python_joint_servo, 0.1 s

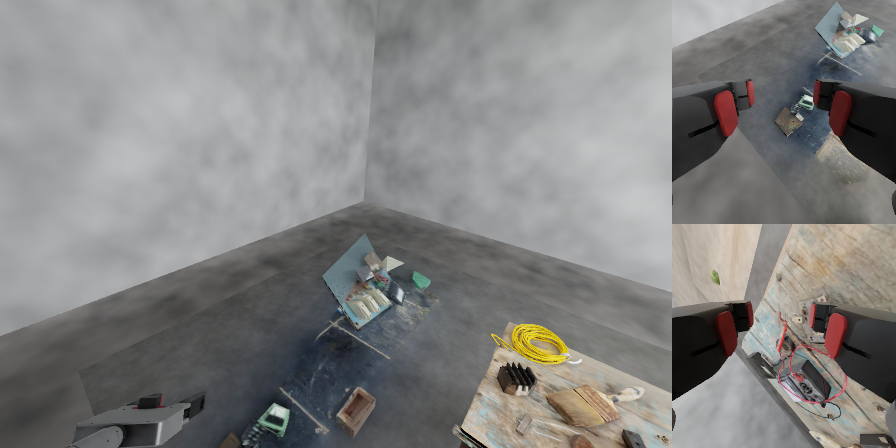R joints 109 -64 129 81 -14 -83 -43, 267 -1031 61, 10 -58 -81, 9 81 -57, 106. L joints -82 -95 102 -102 20 50 -19, 702 437 -8, 74 4 -67, 2 -100 -3, 106. Torso joints 542. Base. Camera 121 1 824, 92 -2 -40, 0 -100 3
right.servo_j([1.910, -1.112, 2.260, 1.421, -0.252, -1.454, -0.753])
right.gripper.move(0.106)
left.servo_j([-1.437, -1.651, 1.789, -1.781, 0.354, 0.866, -0.338])
left.gripper.move(0.106)
torso.move(0.542)
base.move(0.000, 0.000, 0.000)

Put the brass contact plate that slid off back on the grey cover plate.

right.servo_j([1.919, -1.099, 2.258, 1.413, -0.242, -1.462, -0.754])
base.move(0.000, 0.000, -0.001)
